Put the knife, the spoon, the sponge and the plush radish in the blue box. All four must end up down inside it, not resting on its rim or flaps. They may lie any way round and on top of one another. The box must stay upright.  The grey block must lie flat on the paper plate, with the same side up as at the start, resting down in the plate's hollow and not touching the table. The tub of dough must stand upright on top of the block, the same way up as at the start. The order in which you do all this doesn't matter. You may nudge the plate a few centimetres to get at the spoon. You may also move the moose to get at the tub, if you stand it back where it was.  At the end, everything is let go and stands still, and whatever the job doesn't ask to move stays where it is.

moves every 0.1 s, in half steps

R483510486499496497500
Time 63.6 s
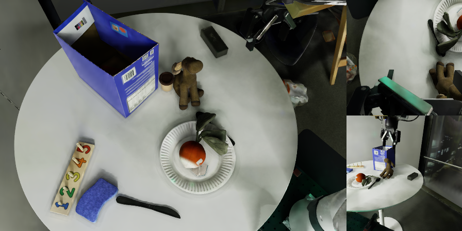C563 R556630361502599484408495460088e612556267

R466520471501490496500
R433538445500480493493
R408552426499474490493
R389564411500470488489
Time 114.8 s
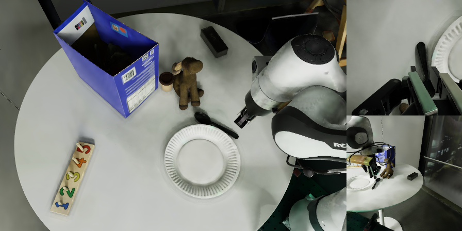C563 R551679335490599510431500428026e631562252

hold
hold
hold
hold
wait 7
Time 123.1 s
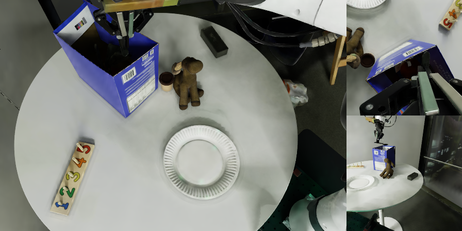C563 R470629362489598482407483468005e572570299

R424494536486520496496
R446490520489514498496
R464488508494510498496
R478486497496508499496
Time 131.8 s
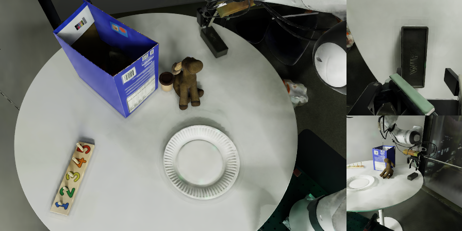C563 R537682426500600499410500457067e581579320

R503496495
R500494493
R500492493
R499494494
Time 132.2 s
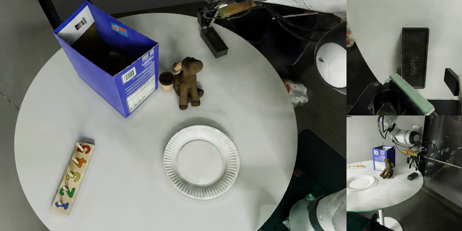C563 R538682425500600500410500457067e581578320

hold
hold
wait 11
R501522506
R502540508
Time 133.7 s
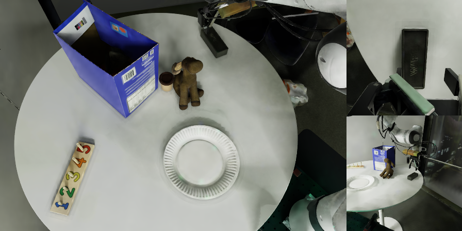C563 R538682425500600500410500457067e581578319

R504564512
R506580513
R505582510
R503578509
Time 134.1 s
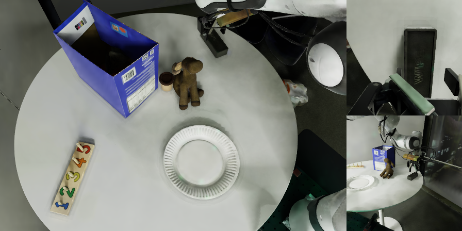C563 R539691426501600500410501457067e580581322

R501564506
R499554504
R498534503
R498518503
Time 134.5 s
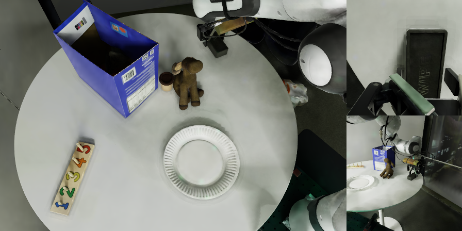C563 R539700426502600500410501457067e578584325

R498508503
R497502501
R497502501501498503460
R497502501501498503460
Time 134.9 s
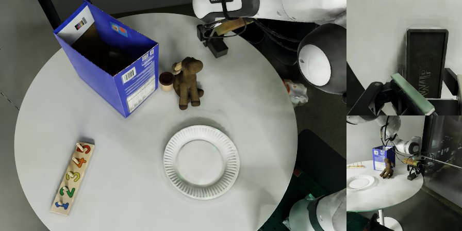C563 R539700427501600500410501457059e578584325

R497502501499498502460
R498502499499498502460
R498502499499498502460
R498502499499500502460
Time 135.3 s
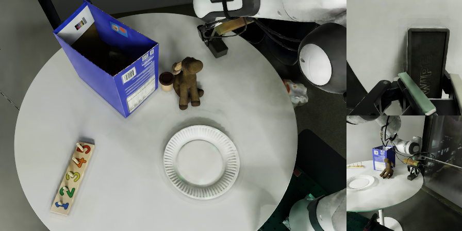C563 R539700427501600500410501456048e578584325

R498502499499500502460
hold
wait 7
R497478491
R492454483
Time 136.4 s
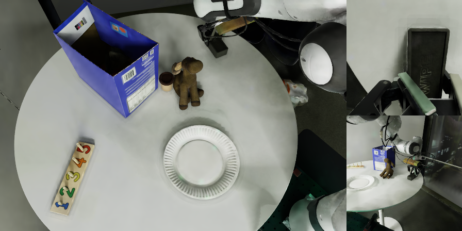C563 R539700427500600500410500456048e579584325

R495420461
R500390441
R525388395
R549398355
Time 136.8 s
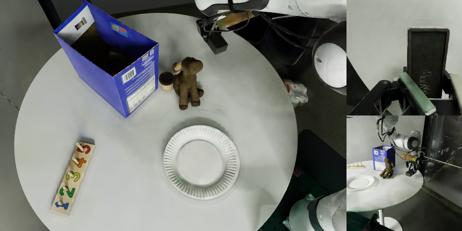C563 R536690423498600500411498455048e581579320

R572420323499504494490
R589436305500504493490
R591446297502504494490
R587452296503504495490
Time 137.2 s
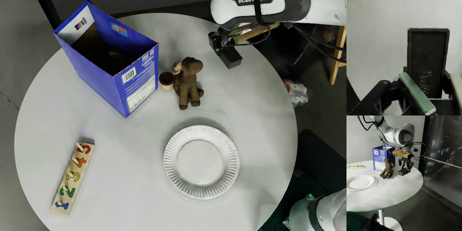C563 R546681397499600497411498455048e592564300

R566462292505504496490
R545470291506504499490
R515482293507504500490
R494492296507504500490
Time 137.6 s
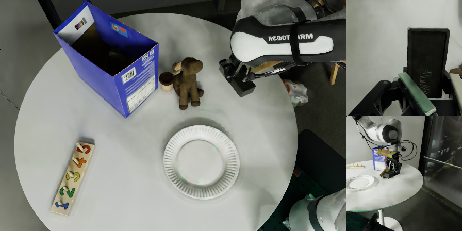C563 R549678368500600496411498455048e604557280

R472502305508504498490
R457510317508504498490
R442518329509504501490
R428524339508506503490
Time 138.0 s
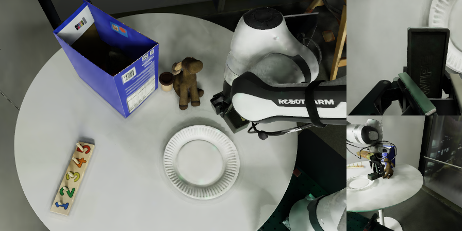C563 R541681340501600498411500454048e611556266

R421528353506506502490
R418530366503506502490
R424526386503506502490
R431524405503508502490
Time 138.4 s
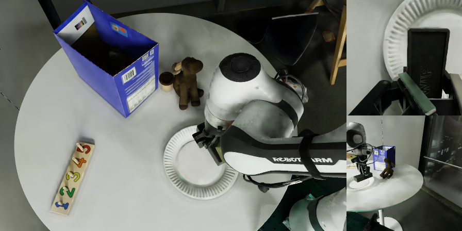C563 R529686320501600499411500454048e611557263

R445520431502508501490
R453516448500506500490
R469510470
R478504486
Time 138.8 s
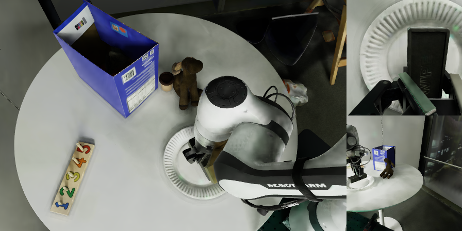C563 R524689311501600500411501455048e609557263

R483498496499506502490
R486494500499506502490
R486494500
R486492500
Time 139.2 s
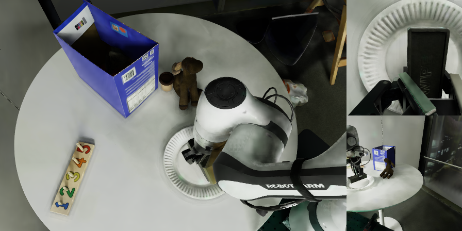C563 R523689311500600500410500456048e608557264

R488494500
R491496499
hold
hold
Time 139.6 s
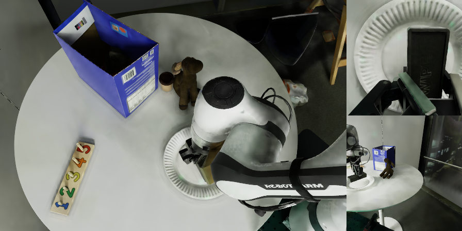C563 R522689311500600500410500457048e608556264

hold
hold
hold
hold
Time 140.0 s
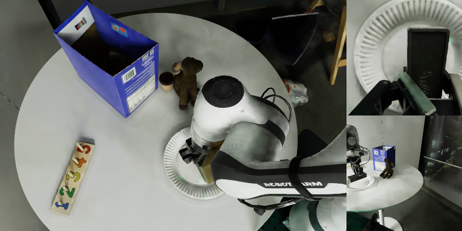C563 R521689311500600499410500457048e608556265

hold
R505518503
R507538504
R507552507
R506560509
R506554509
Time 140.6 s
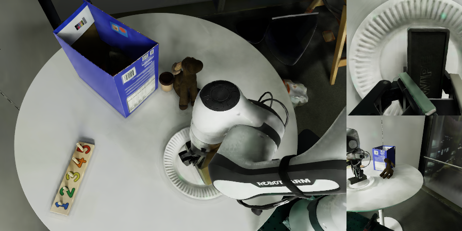C563 R522694311500600498410500457048e604556268

R506548509
R508532510
R508518510
R508510510
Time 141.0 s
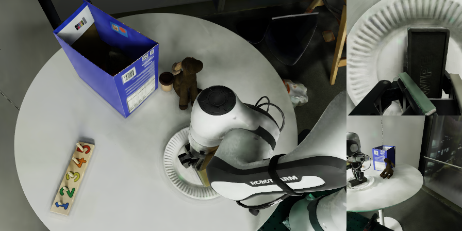C563 R521699311501600497410500457048e600557271

R508506510506500502490
R508506510506500502522
R508506510506500502522
R509506508504500501522
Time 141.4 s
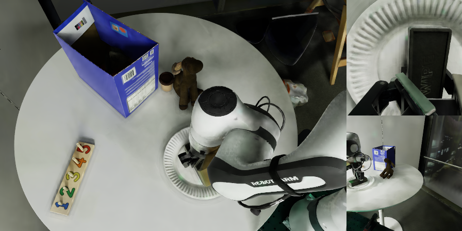C563 R522699312500600499410500457059e600557271

R508504503502500501516
R503500499502500501507
hold
R499496497
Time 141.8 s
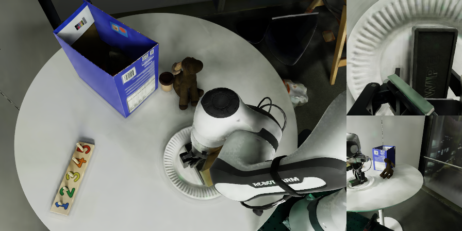C563 R522700312500600500410500457070e600557271

R499496497
hold
R500496500
R500496500
R500496500
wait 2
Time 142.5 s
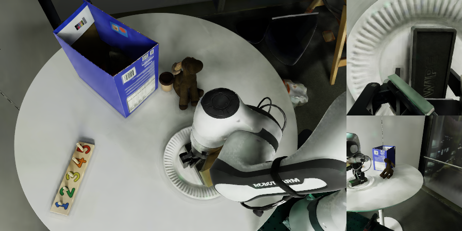C563 R522699312500600500410500457070e600557270

hold
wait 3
R501474498
R501448498
R500404512
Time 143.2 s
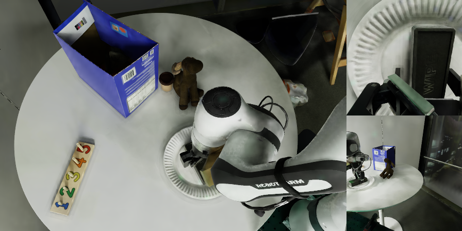C563 R523697312500600501410500457070e603556268

R497368527
R490348563497502501500
R488344595
R485354622496502499500
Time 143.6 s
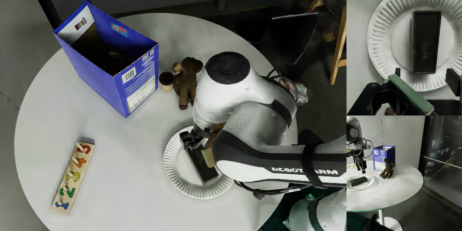C563 R522679318500600502409500459070e612557261

R484366638
R483382651495502497500
R479394658495500497500
R475412660493500496500
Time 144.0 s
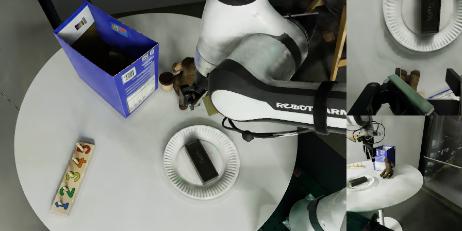C563 R521656340497600502407498463070e611557264

R472426661494500494500
R472444649493500493500
R473458637493500493500
R476472611494498494500
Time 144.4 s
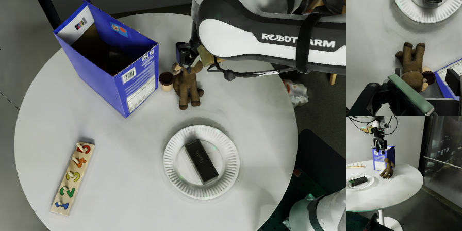C563 R519645359497600502406498466070e604556273

R481482592494496494500
R485494564495496492500
R489502543497494493500
R493506529497494493500
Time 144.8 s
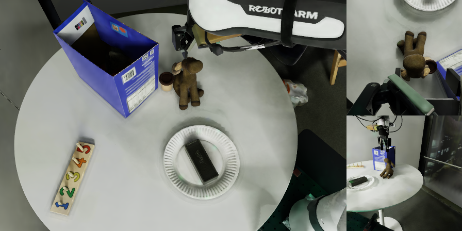C563 R517642366498600501406498467070e600557278

R496508521496494495500
R497508519496494495500
R498508518496494495500
R498510518498496496500
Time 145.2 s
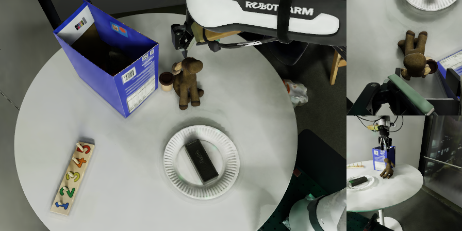C563 R517642367499600500406499465070e599557280

R497508515
R497506508
hold
R498496496
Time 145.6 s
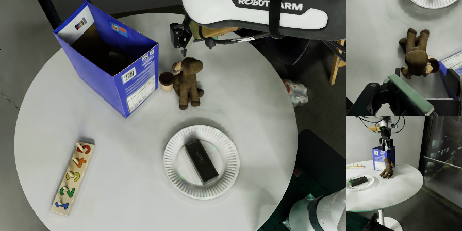C563 R516644369500600499407500464070e597558282

R501496496
R502496497
R505498496
R505498496
R505498496
R503498495
R503498495
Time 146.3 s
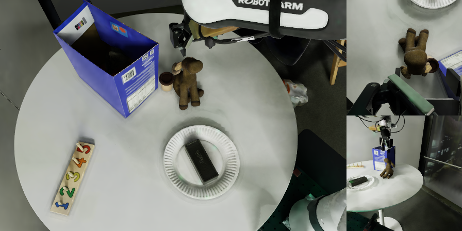C563 R516643369500600500407500464070e597558282

R503500495
R503502495
R502502497
R502504497
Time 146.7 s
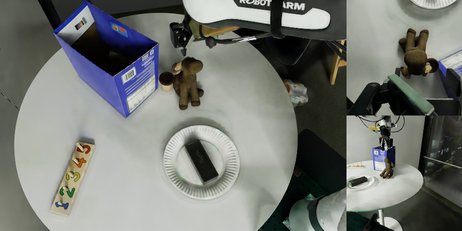C563 R516643369500600500407500464070e598558282

R501504498
hold
hold
hold
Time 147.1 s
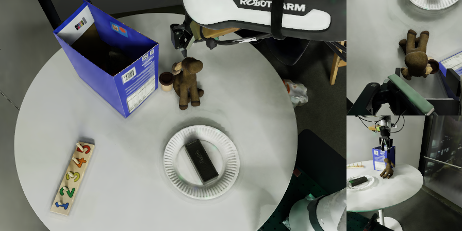C563 R517643368500600499407500464070e598558282

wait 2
R499520502
R501538503
R501560503500502500500
R502576504
R501578506
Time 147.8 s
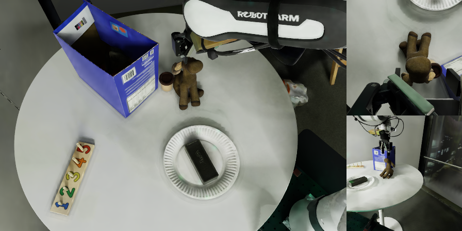C563 R518651367500600499406500465070e597558282

R497576508
R496566509
R495558511
R495542511
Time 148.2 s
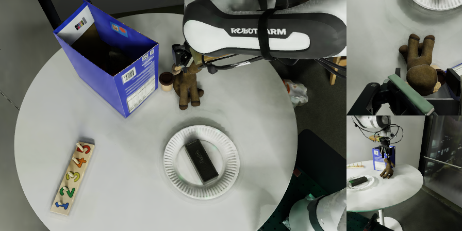C563 R518659367500600499406500465070e596558283

R494530513
R494516513502502501492
R494508513502502501492
R495504511502502501484
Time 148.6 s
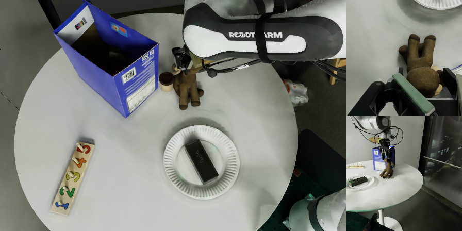C563 R518662367500600499406500465061e596558284

R495500511500502500490
R497496512500500500478
R495492511500500500486
R497492512500500500460
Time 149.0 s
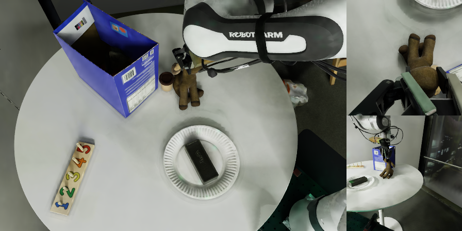C563 R518661367500600500406500466041e596558284

R496494509500500500460
R496496509500500500460
R496496509500500500461
R496496509500500500461
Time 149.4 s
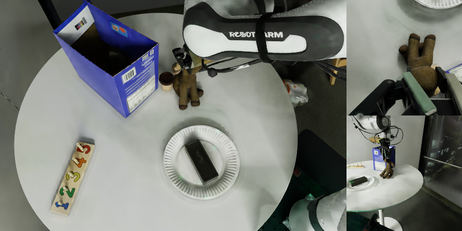C563 R518661367500600500406500466040e596558284

R496496509
R496496509
R496496509
R497498508
R498500506
R499502504
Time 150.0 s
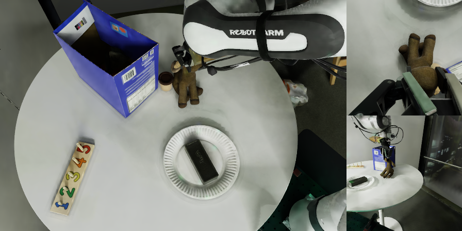C563 R517660368499600500406500466040e596558284

hold
hold
hold
hold
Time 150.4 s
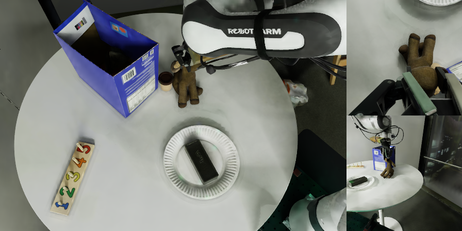C563 R517661369500600500406500466040e595558285

hold
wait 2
R509484504
R518468509
R529460526
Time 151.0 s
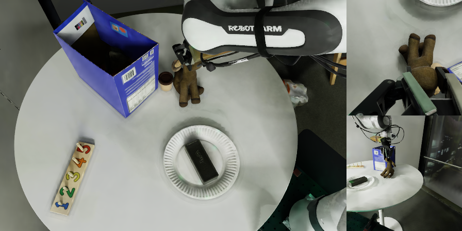C563 R518659370501600499406500466040e595558285

R538456541
R542466556
R542478568
R537490574
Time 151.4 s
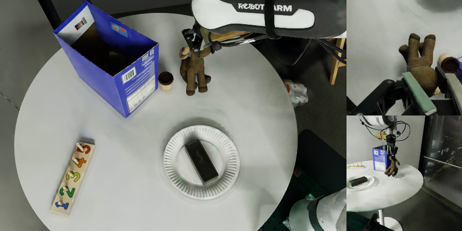C563 R525654378500600500406500466040e596559286

R531498580
R524510573
R518520564
R509530542
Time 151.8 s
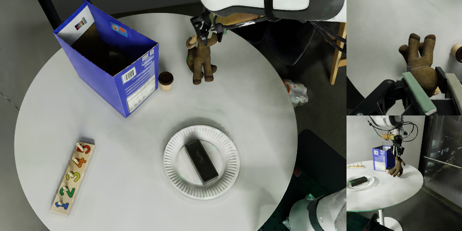C563 R529655387500600500406500466040e595560290

R499534523
R492534512
R490532508
R490520508
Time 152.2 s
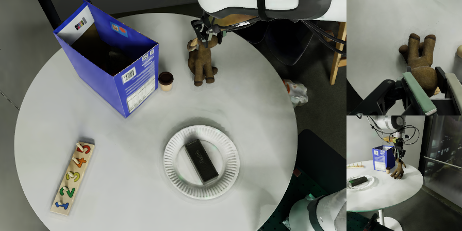C563 R530660390502600498406501466040e593561294

R491512506
R492506505
R492504505
R492504505504500505522
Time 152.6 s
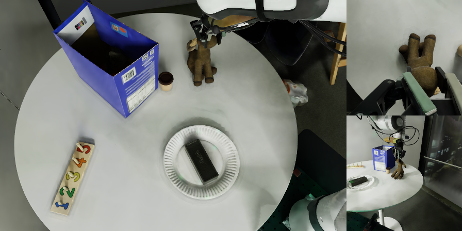C563 R530661390502600498406501466040e592561294

R494506501502500504522
R497506498501500503522
R499506494499500502515
R499504494499500502507
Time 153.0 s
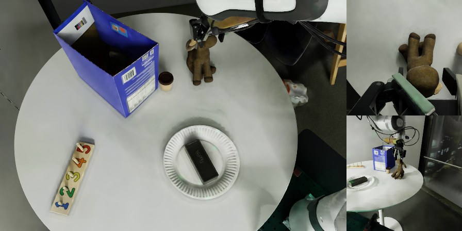C563 R529661391501600500406501466062e592561294

R499502494
R499500494
R499498494
R499498497
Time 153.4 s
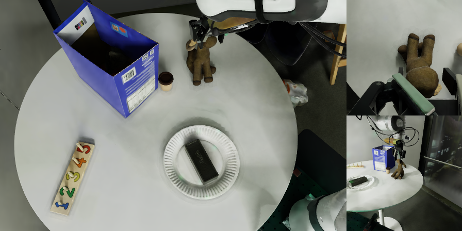C563 R529662391500600499406500466062e592561294

R499496497
hold
hold
hold
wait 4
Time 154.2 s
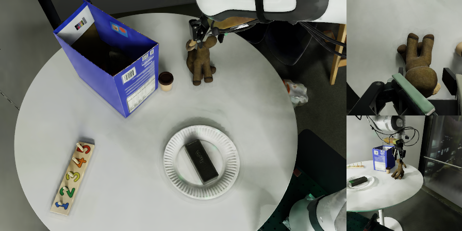C563 R529661391500600500406500466062e592561294

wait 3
R501476498
R501450498
R485426479504486505500
R470410459508472510500
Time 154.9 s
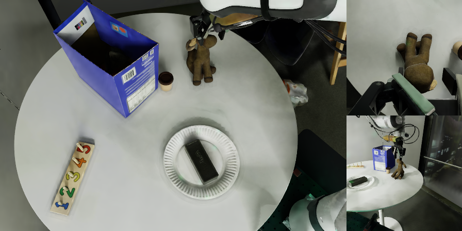C563 R528656390498600501407499463062e594560291

R447442427514454516500
R434482400519440522500
R423532395525432524505
R419566397530428524505
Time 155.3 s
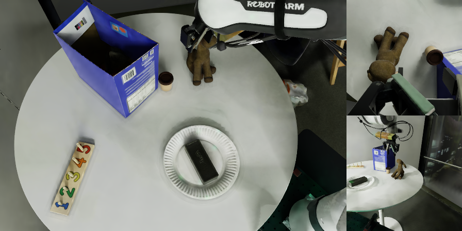C563 R517652378485599508423493437065e599558282

R419592433530436520505
R419608467528444516500
R431604503521458511500
R435598530516470508500
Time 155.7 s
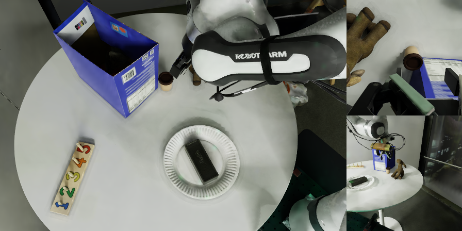C563 R506666370474595515443497418067e598558281

R447580542511482505500
R451564542508488503500
R460540532503492502500
R465518525503494502500
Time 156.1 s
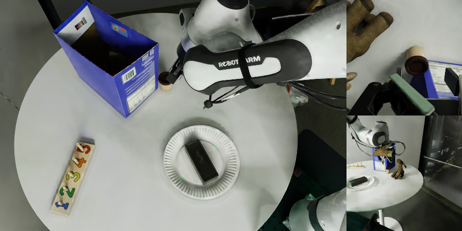C563 R503675374472594517448500414067e592559287

R468506520
R473500516
R475500512
R475502512
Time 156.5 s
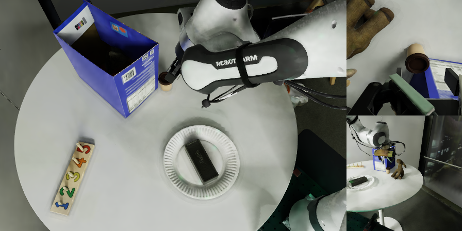C563 R502675375471594517449500414067e591560288

R478504512
R486506510
R495506508
R501502506
